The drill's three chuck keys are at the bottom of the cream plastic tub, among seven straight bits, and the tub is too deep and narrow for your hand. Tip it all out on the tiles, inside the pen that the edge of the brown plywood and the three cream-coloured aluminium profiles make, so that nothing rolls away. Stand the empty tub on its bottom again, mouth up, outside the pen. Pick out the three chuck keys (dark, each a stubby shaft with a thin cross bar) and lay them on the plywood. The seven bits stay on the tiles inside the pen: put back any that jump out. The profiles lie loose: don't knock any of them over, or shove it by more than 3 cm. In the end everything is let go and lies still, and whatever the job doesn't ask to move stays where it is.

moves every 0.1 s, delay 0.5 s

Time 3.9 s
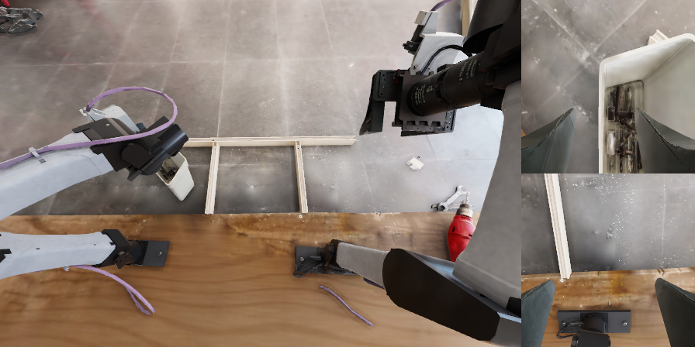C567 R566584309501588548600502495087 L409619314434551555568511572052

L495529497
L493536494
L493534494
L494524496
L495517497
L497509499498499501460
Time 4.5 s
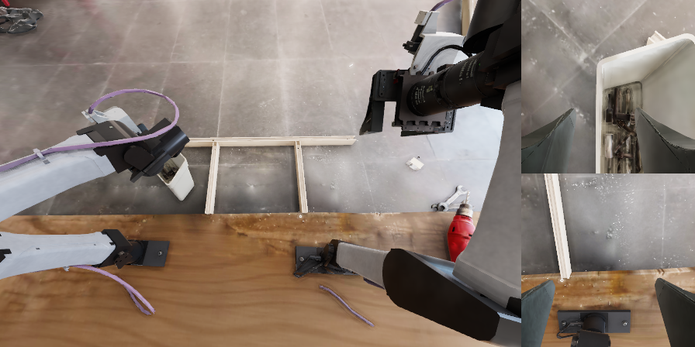C567 R566584309501588548600502495087 L409624314434550556568510572052

L497505499498499501460
L498505499498499500467
L499506498498499499487
L501507498498499497500
L501507499498499497500
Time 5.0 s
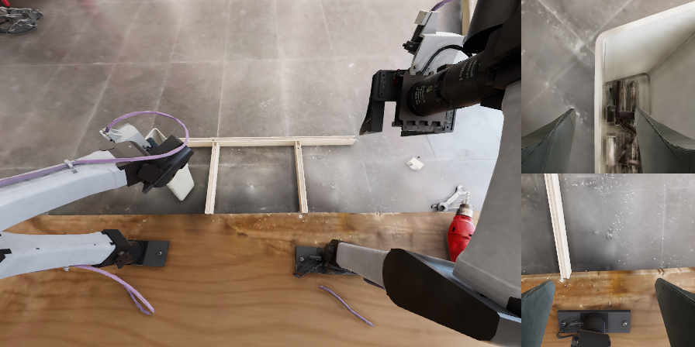C567 R566584309501588548600502495087 L408633313434549557569510572042

L501507499498499497500
L501507498498499497500
L501494498498498497497
L501481498498498497497
L503462501499499496497
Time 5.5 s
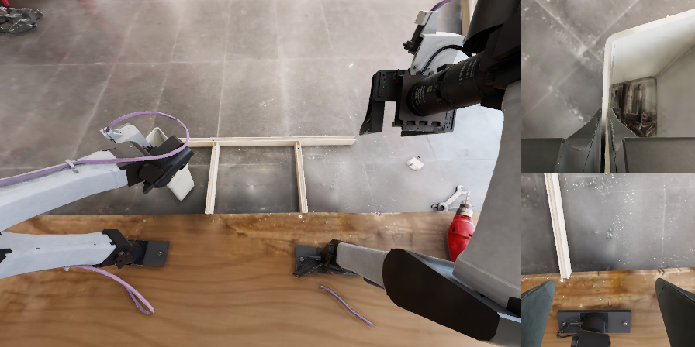C567 R566584309501588548600502495087 L407633313433547557569512571004

L506443507503499496497
L512436515504505495497
L515435520505511496497
L516451518500517497497
L514464514495521500497
L515472512493523502497
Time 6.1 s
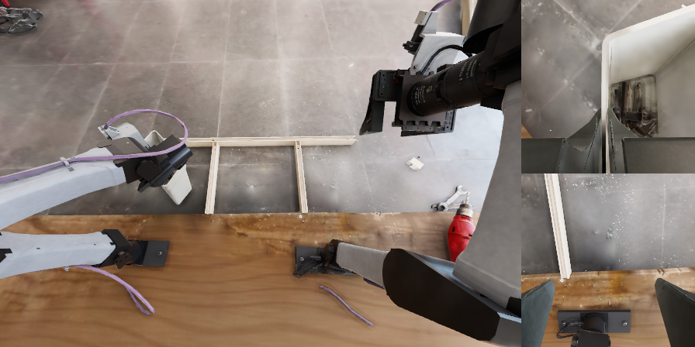C567 R566584309501588548600502495087 L407628309432552551568521570004

L515474511491524503497
L516471512492525504497
L518468513494525503497
L518467513495525503497
L519467512495525504497
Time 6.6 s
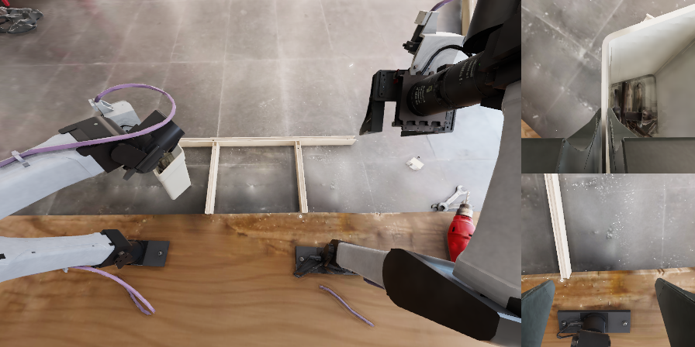C567 R566584309501588548600502495087 L412618314442557559579522557004

L521467511495526504497
L523469511495526505497
L524471511496526505497
L524474512496526506497
L524476511496526507497
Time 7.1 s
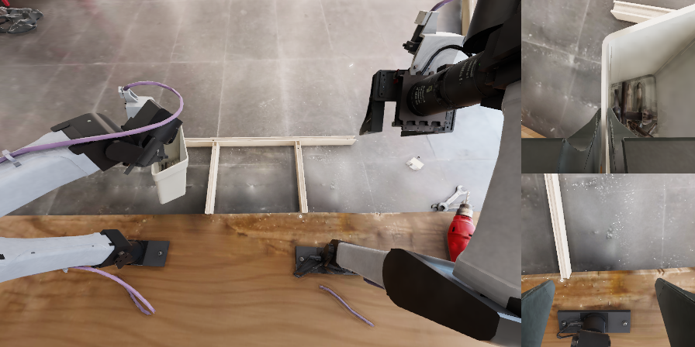C567 R566584309501588548600502495087 L419617317458565563590536523004

L524477510496527508497
L525477510497527509497
L525476510497527509497
L525476509498526509497
L525475508499526509497
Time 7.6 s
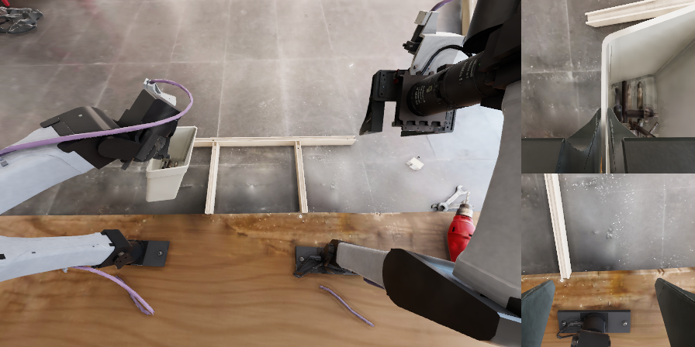C567 R566584309501588548600502495087 L426613319472570566589545490004

L524475507500526509497
L524475507501527510497
L523475506502527510497
L523475506503527511497
L523475505504527511497
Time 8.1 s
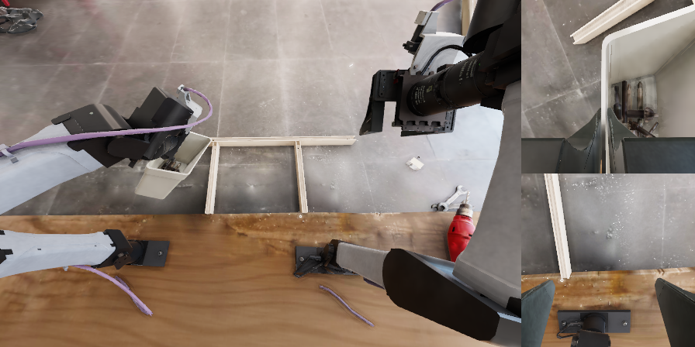C567 R566584309501588548600502495087 L434612319484574565574553458004

L522475505505526511497
L521476504505526511497
L519478503506526512497
L518479502507526513497
L517480500507527513497
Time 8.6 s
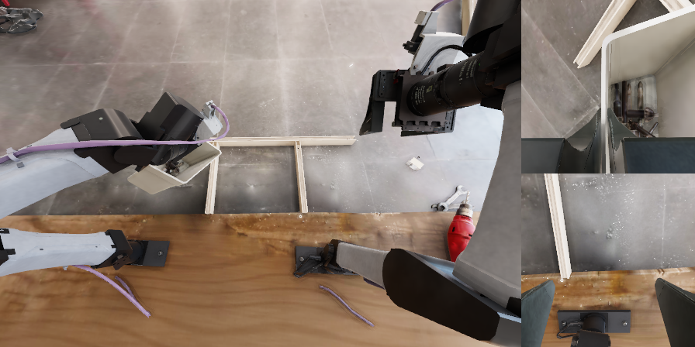C567 R566584309501588548600502495087 L442611319495575566548560436004

L513483498507526514497
L512482497508526514497
L513480496511524515497
L514477496513522516497
L514477496516515519497
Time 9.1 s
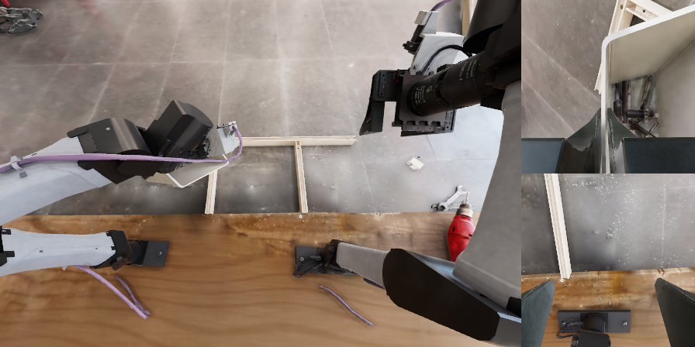C567 R566584309501588548600502495087 L451610318505574567521565427004

L513478498519509521497
L513483500522503523497
L514487502522500524497
L515484504524498524497
L518478507525498522497
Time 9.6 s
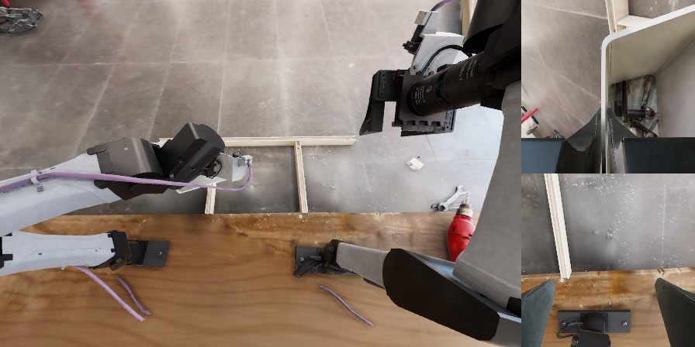C567 R566584309501588548600502495087 L460611314514573567482569430004

L520471509526498520497
L520466511526498518497
L519464511525498517497
L519465511524498517497
L521464511523499516497
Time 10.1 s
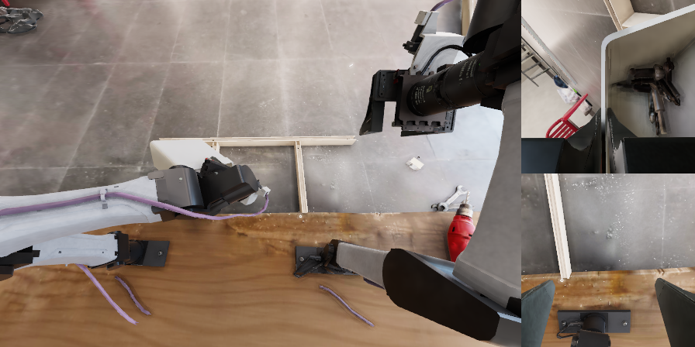C567 R566584309501588548600502495087 L468619309499563577455569443004

L522464512523499516497
L525464516523500517497
L527464519523500518497
L528465526522500519497
L530465532522499518497
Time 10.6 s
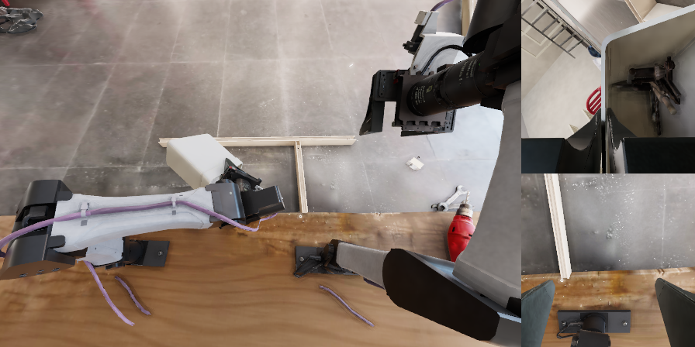C567 R566584309501588548600502495087 L478621310488548587440566455004

L523464529519499517497
L516464532516497519497
L513464532514496519497
L512468531511495518497
L509473527508495517497
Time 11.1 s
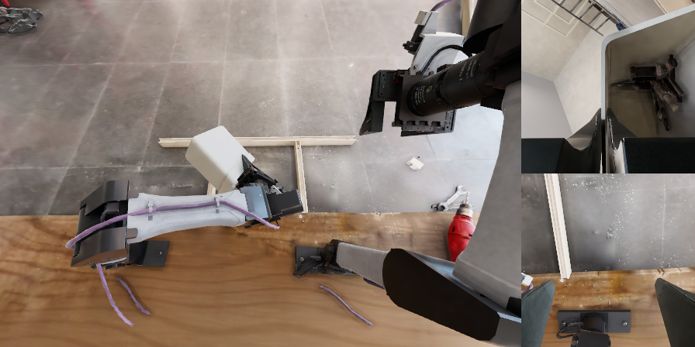C567 R566584309501588548600502495087 L489622315486534593431564466004

L507478523506495514497
L504481517504496511497
L500477512503496508497
L498473509503496505497
L498466508504496502497
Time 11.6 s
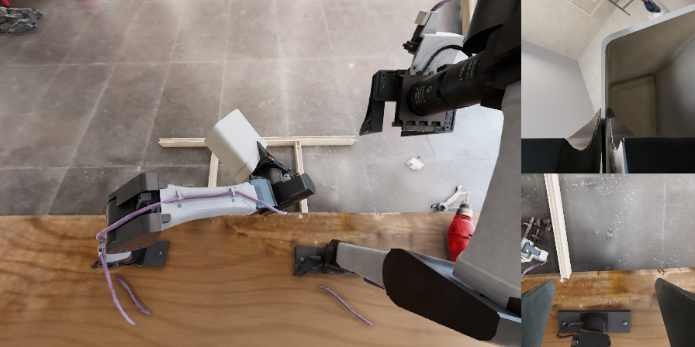C567 R566584309501588548600502495087 L499619325485519597424561477004

L497461508504495500497
L496463508504495499497
L495466508505495497497
L494471507505496496497
L494472507504496497497
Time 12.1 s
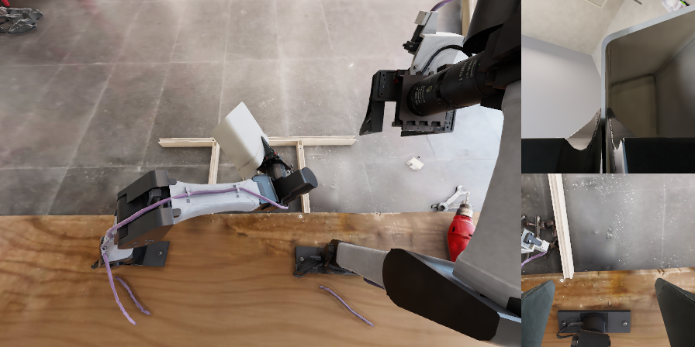C567 R566584309501588548600502495087 L502619328484516597418553478004

L492474507504496499497
L492474506504496499497
L492475506503495499497
L491476506503495499497
L492474507504495496497
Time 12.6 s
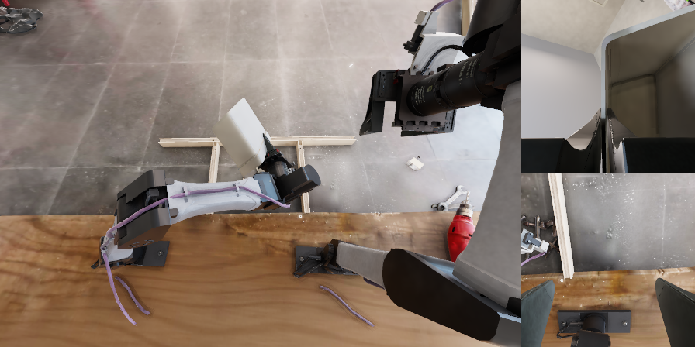C567 R566584309501588548600502495087 L503616329484515597417552478004

L494472507505496494497
L494472507505496494497
L493473507505496496497
L493474507504496497497
L492475506503495499497
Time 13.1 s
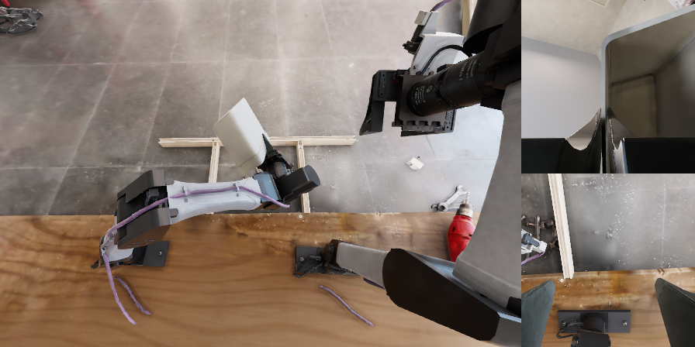C567 R566584309501588548600502495087 L502616328483516597415548477004

L491476506503495499497
L493474507504495496497
L494472507505496494497
L494472507505496494497
L493473507505496496497
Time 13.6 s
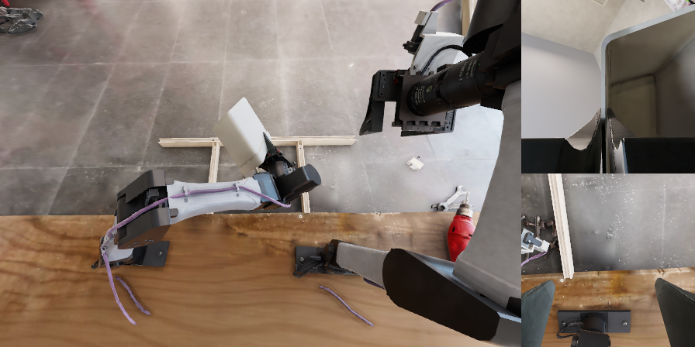C567 R566584309501588548600502495087 L503616329483516597416549478004

L493475507504496498497
L492476506503496499497
L491477506503495499497
L491476506503495499497
L492474506504496496497
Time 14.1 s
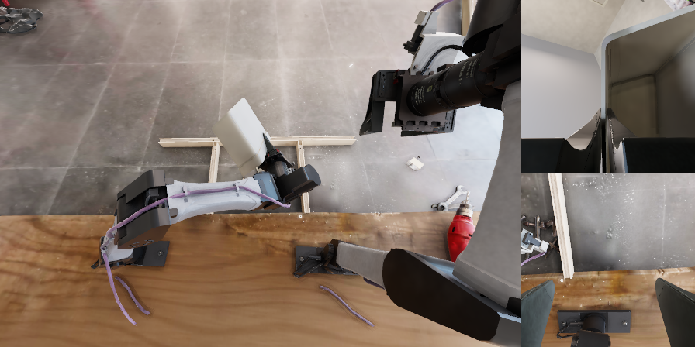C567 R566584309501588548600502495087 L503615329484515597417552478004

L493473507505496495497
L493474507505496496497
L492475506503496499497
L491477506503495500497
L480475497500495494497
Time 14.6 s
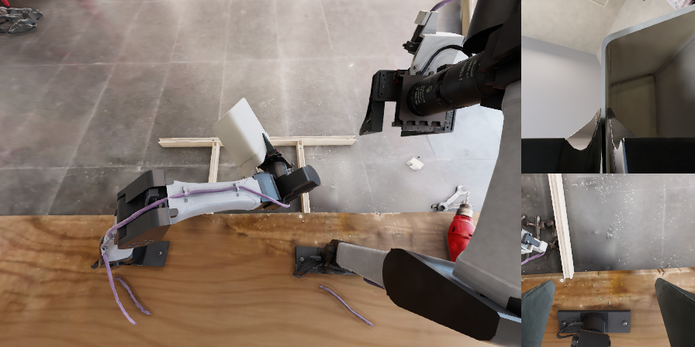C567 R566584309501588548600502495087 L502616329483516597416549478004

L470473487498495487497
L465467480499495476497
L465457477501495466497
L464456472500496465497
L475465480502497473497
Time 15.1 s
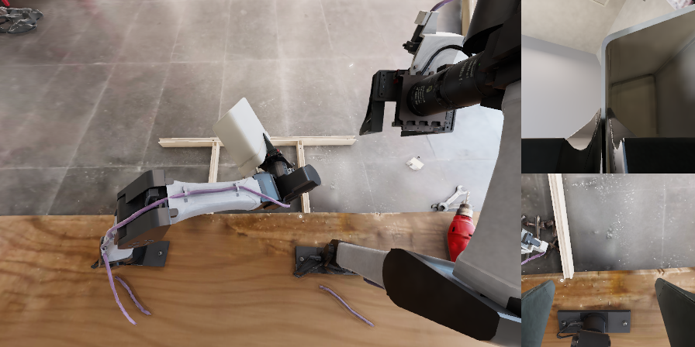C567 R566584309501588548600502495087 L501617328482517597413544476004

L474473481499497476497
L469478480496497479497
L468478479495498480497
L469473484495498475497
L468472488493498474497
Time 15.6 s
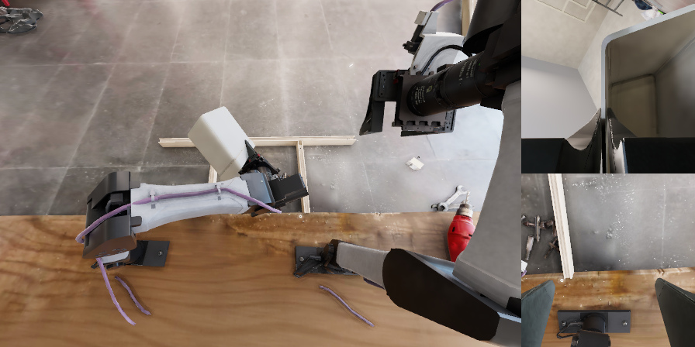C567 R566584309501588548600502495087 L488612320482529594424557468004

L467474495490498474497
L469475500489498474497
L471477506488498475497
L471480509488498476497
L473482509488498476497
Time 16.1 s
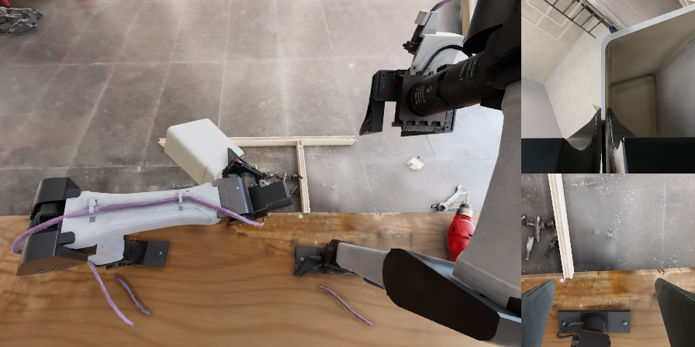C567 R566584309501588548600502495087 L476610312488543590438568459004

L474482509487499477497
L476483509488497476497
L477484509489496475497
L479489508491491477497
L480491507493487478497
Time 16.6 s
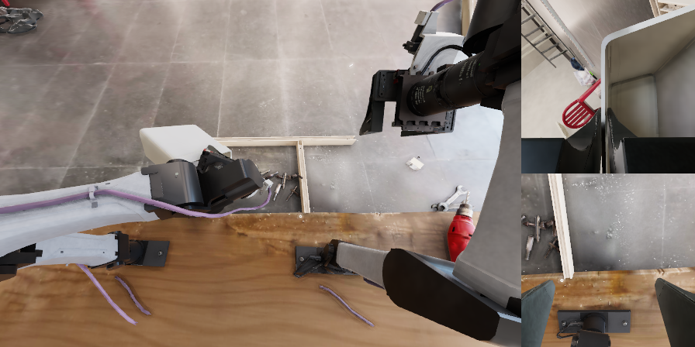C567 R566584309501588548600502495087 L465606313501559580462575445004

L482494506495483480497
L482493505497480481497
L482491505498478481497
L482490507499477481497
L483489508500476481497
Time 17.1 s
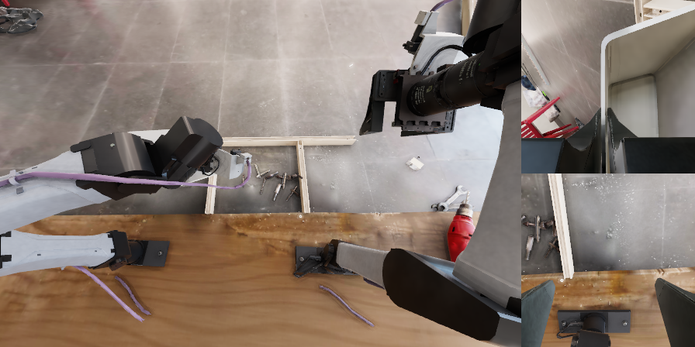C567 R566584309501588548600502495087 L456604317510570571487572432004

L485489509501475481497
L485488509502475481497
L486487510504475481497
L485487509505474482497
L483486509506474482497
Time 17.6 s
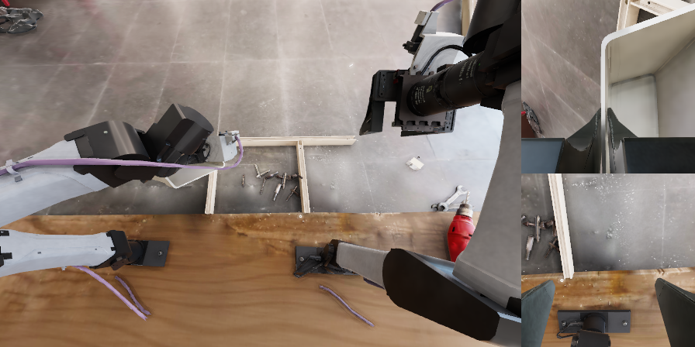C567 R566584309501588548600502495087 L448608318502573568517567428004

L482486509507474483497
L480485508508474483497
L479486506509474484497
L478486505509473484497
L476487503509473484497
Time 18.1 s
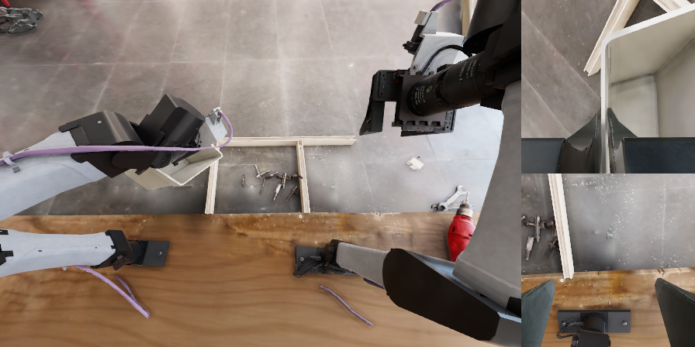C567 R566584309501588548600502495087 L441610319494574567549561437004

L475487502509473485497
L474488501511473485497
L474488500512473486497
R487506502499495500500 L474489498513473486497
R473513504498491499500 L475489497514473487497
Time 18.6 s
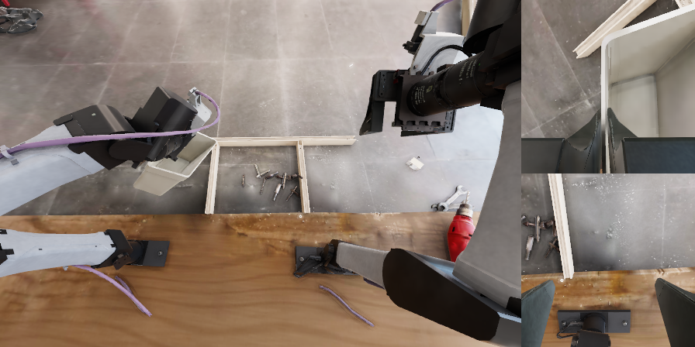C567 R566584309501588548600502495087 L435611320485572567574554459004

R463518505497487499500 L476489497514476488497
R461517504497487498500 L478488498514478490497
R462515503498488498500 L480488498513480491497
R475510501499493498500 L484487499511484493497
R476511501498494499500 L484488499511485493497
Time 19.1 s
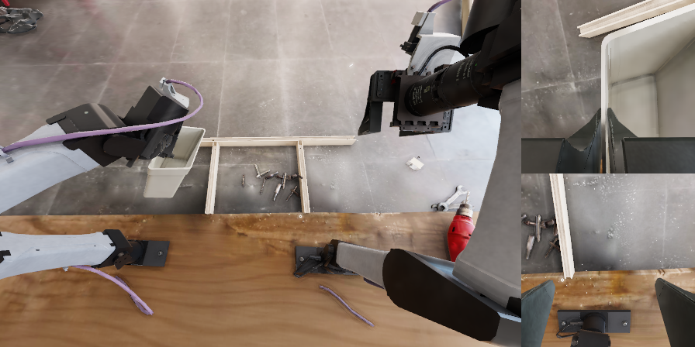C567 R562586310498588547600502501087 L428612319473569567588546489004

R472513504498492498500 L482488499511484492497
R464518505498489498500 L480488498512482492497
R475516504497493499500 L483487499511485494497
R476517504496493498500 L484488499511485494497
R471517505497491498500 L483489499512484493497
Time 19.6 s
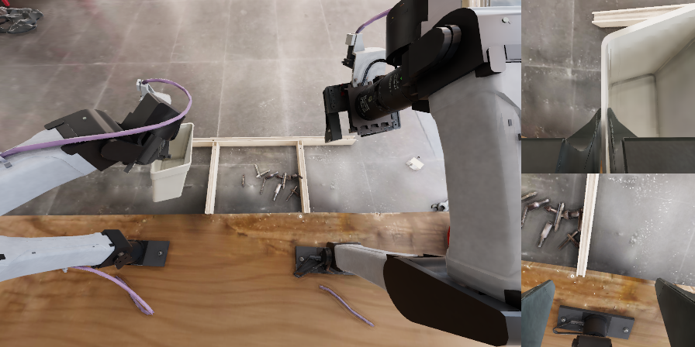C567 R548592311491590542598501519087 L424613318464565567591540510004

R463520506496488498500 L481490498512482493497
R475516504497492499500 L484489499511486494497
R475517504497493499500 L485489500512485494497
R471518504497491498500 L484490498513484494497
R462522505496488498500 L481491498514482494497
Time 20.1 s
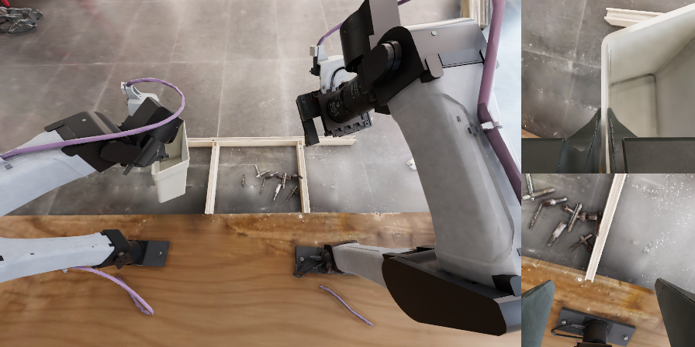C567 R536597313487591538595500532087 L420614317458563565590535525004

R474518504497492498500 L484490499512486495497
R476518504498494499500 L485491500513485496497
R473519505499494499500 L484492499513484496497
R466526504498493499500 L482495498514482496497
R476523502497495498500 L486494500513486497497
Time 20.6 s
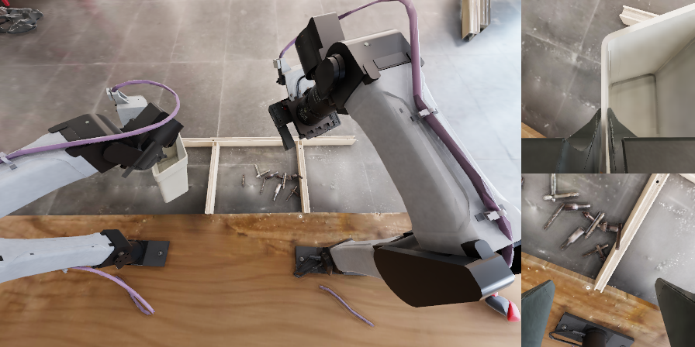C567 R521605315482593531588501548087 L416616315449560562586528543004

R479525501497498498500 L487503501512486497497
R477526503 L486512501512486498497
R473531503498499499500 L486518500511485498497
R480527500497500498500 L489512502510488498497
R485523500 L492511505510491498497
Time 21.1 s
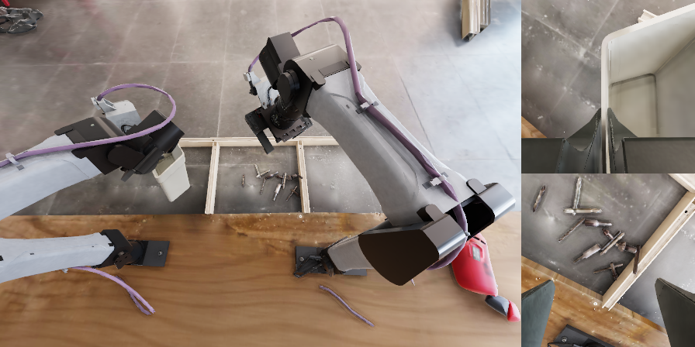C567 R509612317480594527582501557087 L412617313442556559579521558004

R486519501 L494510506509494499497
R487519501 L493512505506495500497
R489519500 L493510504505496501497
R491517499 L494506505505496501497
R493514500 L494503505504497501497
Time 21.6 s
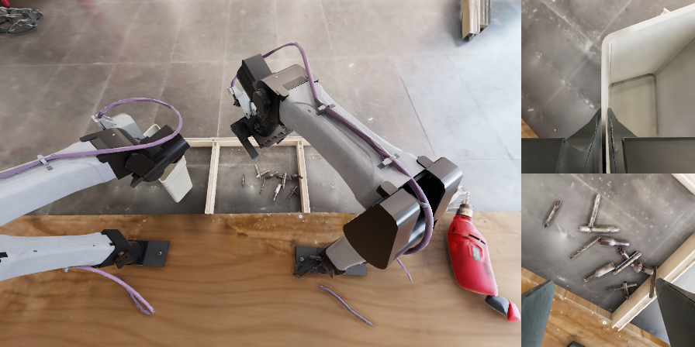C567 R501621319479594526581501559087 L410626311436553555572515568004

R493513499 L495502505505497501497
R494513500 L495502504504497501497
R494513499 L494504503503497501497
R494513499 L495507503502498500497
R496511499 L496506501
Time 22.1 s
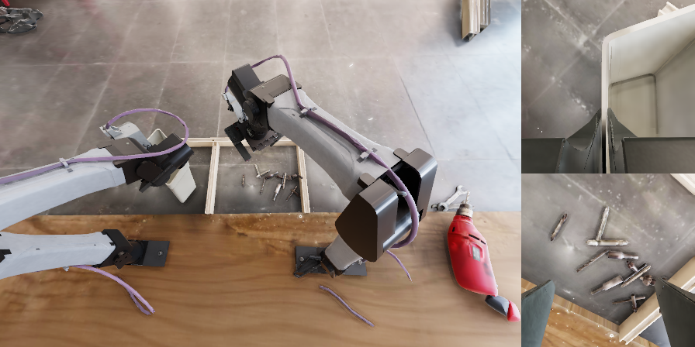C567 R496626320479594526581501559087 L409632311435553555570514570004

R497509499 L496506500
R499507499 L496506499499497499497
R499506499 L496506499499497499497
R499506499 L496506499499497499497
R499506499 L496506499499497499497
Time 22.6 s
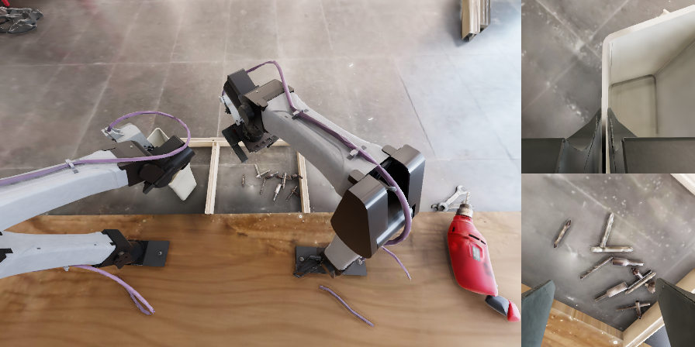C567 R494628320479594526581501558087 L409633313434549557570511570004

R499506499 L496506499499497499497
R499506499 L497506499499497499497
R499506498 L497506499499497499497
R500504499 L496506499499497499497
L497506499499497499497
L497506499499498499497
L497506499499498499497
R506503498500495499490 L497506499499498499540
R512505495499490498490 L497506499498498499540
